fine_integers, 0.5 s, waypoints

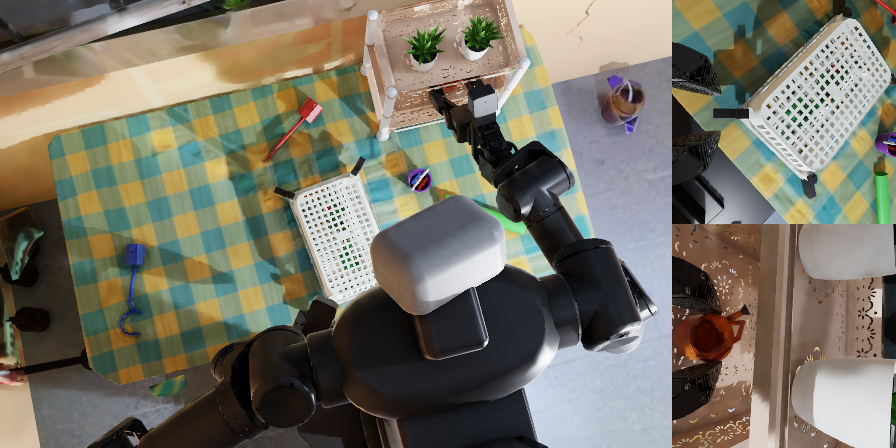R 502 -209 164, 86 6 -50, 7 -100 1, 48. L 89 157 108, 37 -29 -88, -63 -78 0, 35. Camera 19 146 1798, 15 -4 -99, -24 -97 0
50212,-20872,16378,-26965,-980,-15495,4765,8857,15700,10808,27393,-9655,6852,3529

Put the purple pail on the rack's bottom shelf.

49851,-20904,16506,-26943,-969,-15530,6862,8884,15699,10807,27394,-9654,6862,3568
